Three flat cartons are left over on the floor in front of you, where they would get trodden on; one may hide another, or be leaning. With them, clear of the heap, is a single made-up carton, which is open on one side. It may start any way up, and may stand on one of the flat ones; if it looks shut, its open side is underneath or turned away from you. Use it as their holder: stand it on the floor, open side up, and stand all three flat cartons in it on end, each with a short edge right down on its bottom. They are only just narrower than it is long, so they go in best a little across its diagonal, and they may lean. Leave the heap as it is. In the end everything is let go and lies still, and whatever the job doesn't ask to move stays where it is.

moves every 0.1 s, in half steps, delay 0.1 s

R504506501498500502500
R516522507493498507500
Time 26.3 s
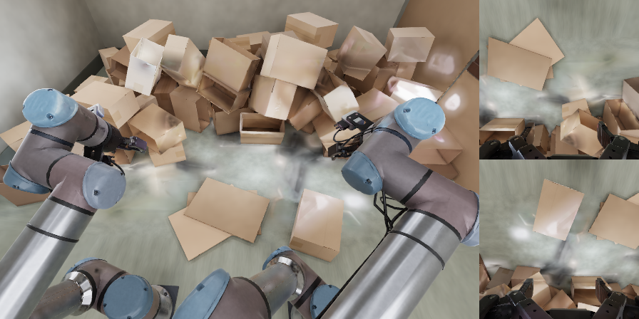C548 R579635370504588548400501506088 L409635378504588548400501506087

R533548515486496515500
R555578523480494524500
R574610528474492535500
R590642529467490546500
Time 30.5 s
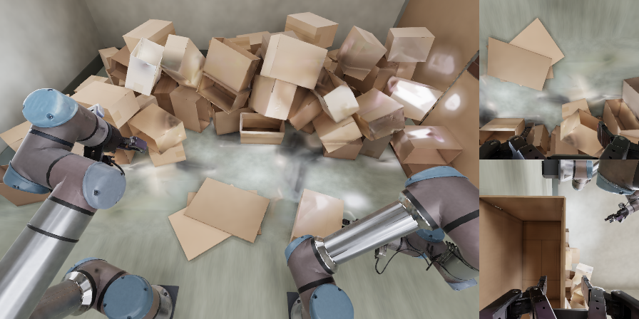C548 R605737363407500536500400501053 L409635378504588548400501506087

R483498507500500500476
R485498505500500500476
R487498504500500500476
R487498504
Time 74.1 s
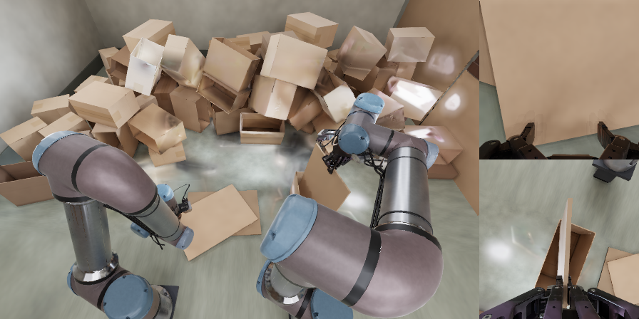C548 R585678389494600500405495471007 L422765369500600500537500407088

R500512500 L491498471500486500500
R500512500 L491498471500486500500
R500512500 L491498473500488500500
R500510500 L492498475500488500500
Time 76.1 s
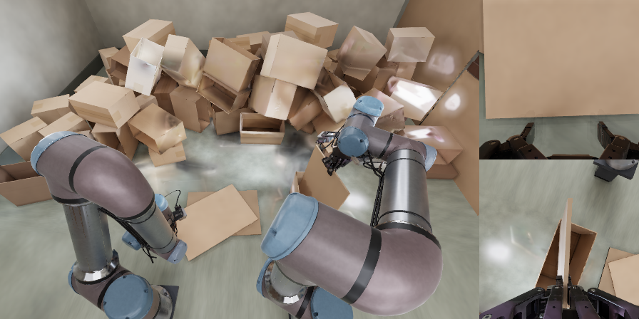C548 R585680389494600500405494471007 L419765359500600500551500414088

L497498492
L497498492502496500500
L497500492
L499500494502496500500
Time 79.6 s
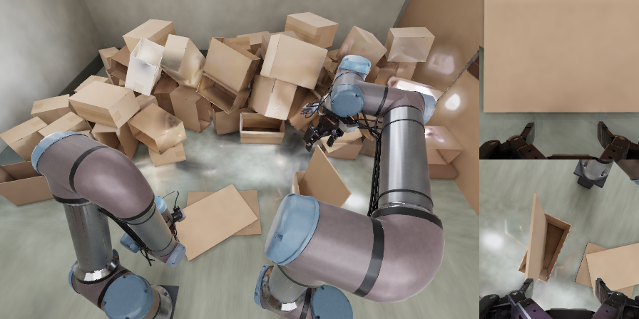C548 R566659400491599495406490466088 L418764357500600500553500415088

R417660598
R395690597
R368718592
R390680570
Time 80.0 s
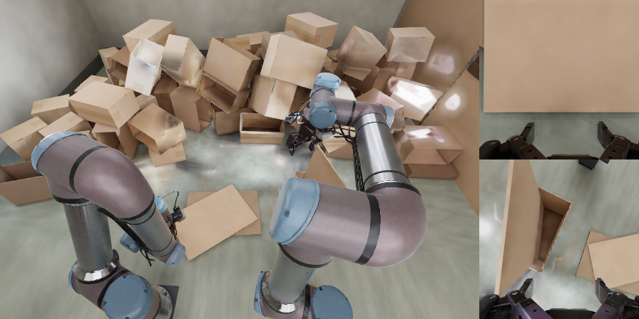C548 R556678411491599495406490466088 L418764357500600500553500415088

R361712563
R338738546
R365694531
R344718513
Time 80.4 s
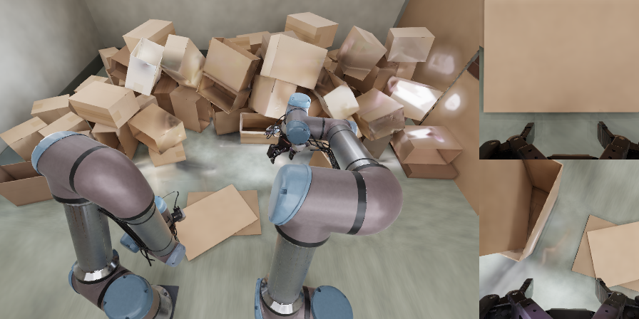C548 R540703420491599495406490466088 L418764357500600500553500415088

R330732491
R363686485
R352698467
R351698449
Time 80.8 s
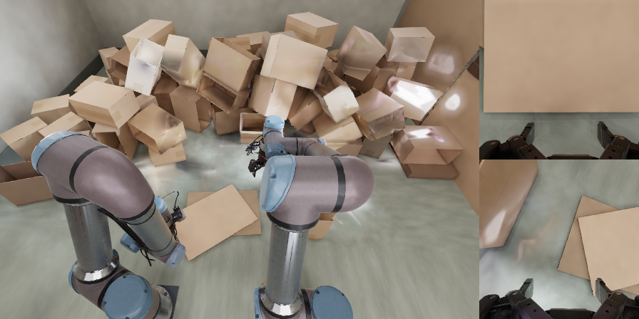C548 R519731420491599495406490466088 L418764357500600500553500415088

R349700435
R383656443
R396640439
R415616442
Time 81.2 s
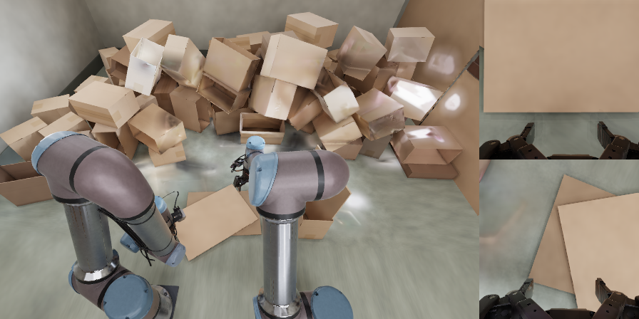C548 R503752414491599495406490466088 L418764357500600500553500415088

R435590450
R455564463
R474538476
R485522486
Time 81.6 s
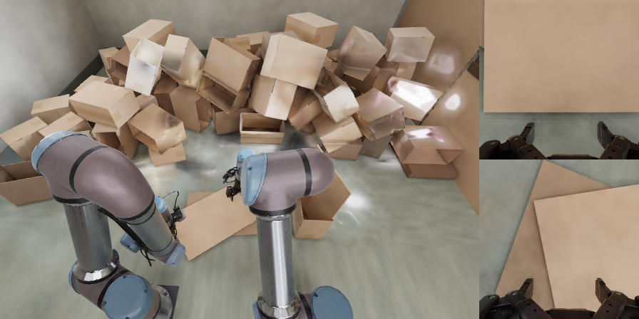C548 R496762409491599495406490466088 L418764357500600500553500415088

R495512493
R497506496
R500504498
hold
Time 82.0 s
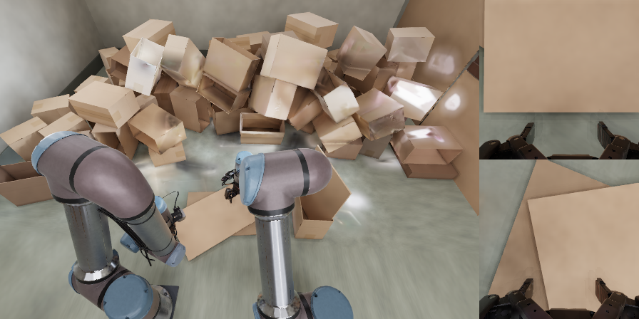C548 R495763408491599495406490466088 L418764357500600500553500415088

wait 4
R500500500 L500502500
R500502500 L500504500
R500504500 L500506500
R500506500 L500508498
R500508500 L500508498
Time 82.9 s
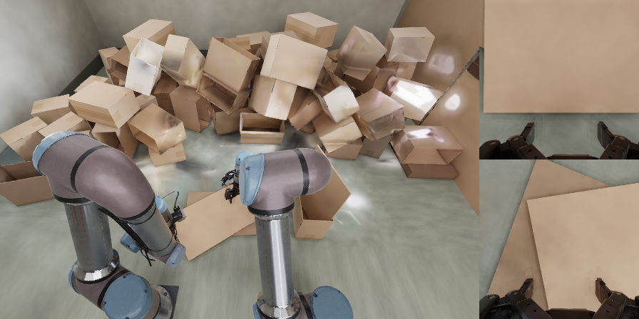C548 R495764408491599494406490466088 L418765357500600500553500415088

R500508500 L500508498
R500508500 L500508498
R500508500 L500508498
R500508500 L500508498
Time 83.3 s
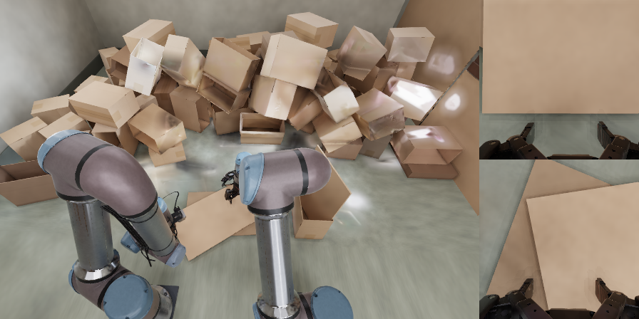C548 R495765408491599494406490466088 L418766357500600501553501415088

R500508500 L500508498
R500508500 L500508498
R500508500 L500510498
R500508500 L500510498
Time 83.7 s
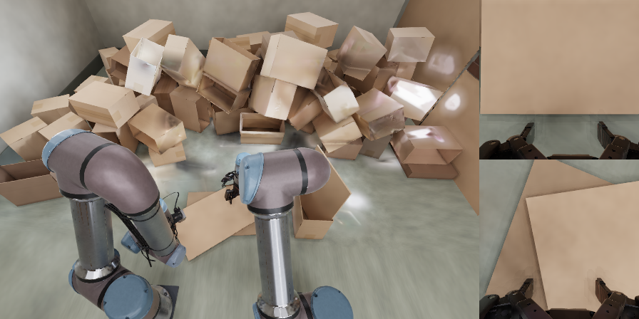C548 R495766408491599494406490466088 L418767357500600500553501415088

R500506500 L500508498
R500504500 L500508498
R500504500 L500508498
L500508498
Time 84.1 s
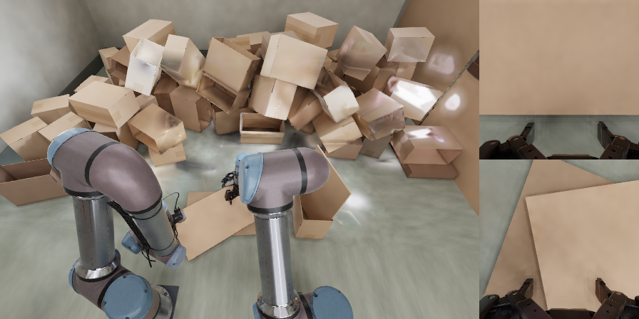C548 R495766408491599494406490466088 L418767357500600500553501415088

L498508498
L500510498
R500502500 L500510498
L500508498
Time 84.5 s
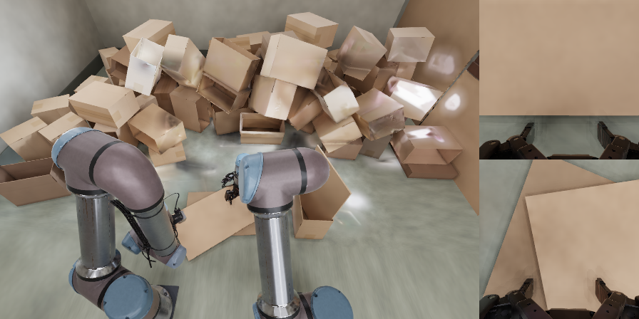C548 R495767408491599495406490466088 L418768357500600500553501415088

R500502500 L500508498
R500504500 L500506498
R500504500 L500506500
R500506500 L500504500
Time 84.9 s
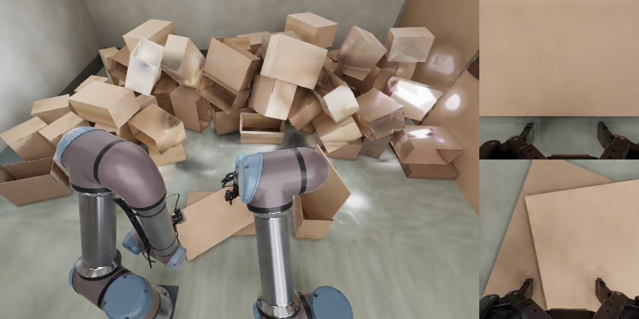C548 R495767408491599495406490466088 L418769357500600500553501415088

R500506500 L500504500
R500506500
R500504500 L500504500
R500504500
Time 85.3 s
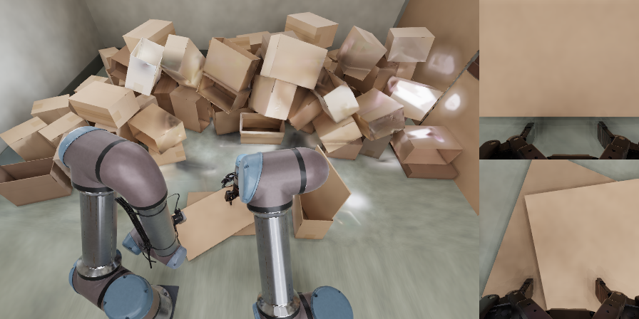C548 R495768408491599495406490466088 L418770357500600500553500415088

R500504500
R500506500
R500506500 L500502500
R500506500
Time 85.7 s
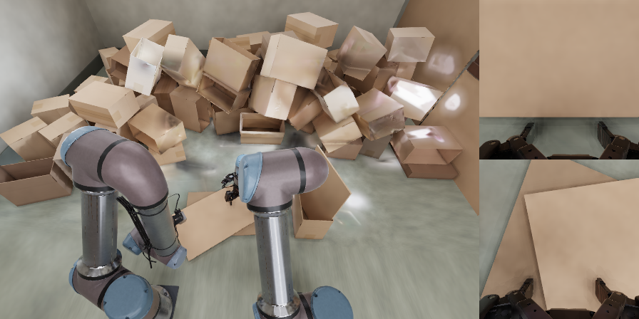C548 R495769408491599495406490466088 L418770357500600500553500415088

R500504500 L500502500
R500504500
R500500500
hold
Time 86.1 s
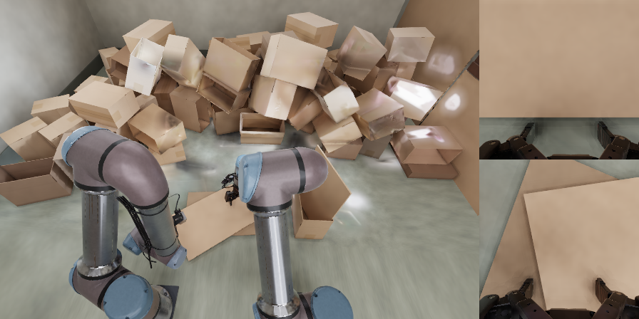C548 R495769408491599495406490466088 L418770357500600500553500415088

R500498498
R500496498
R500494498
R499492496
R500490498
R500492498
R500492500
R500494500
R500494500
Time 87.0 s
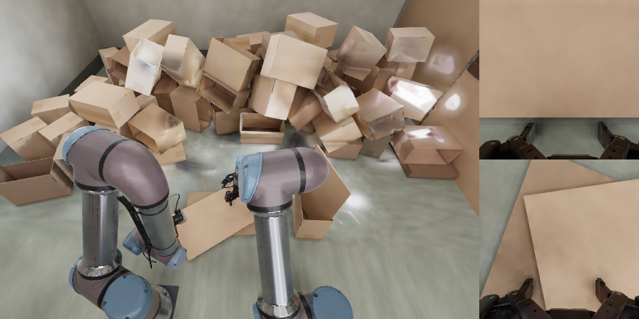C548 R495768407491599494406490466088 L418770357500600500553500415088

R500496500
hold
hold
hold
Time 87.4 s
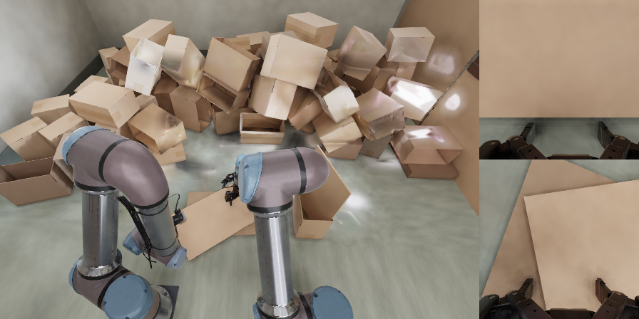C548 R495768407491599494406490466088 L418770357500600500553500415088

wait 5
L500502500
hold
hold
hold
hold
L500502500
hold
L500502500
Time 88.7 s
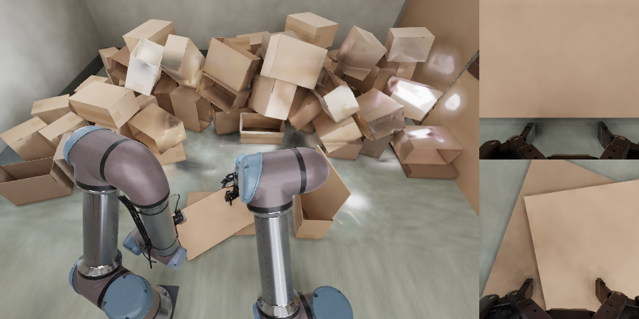C548 R495768407491599495406490466088 L418771357500600500553500415088

hold
L500502500
hold
hold
L500502500
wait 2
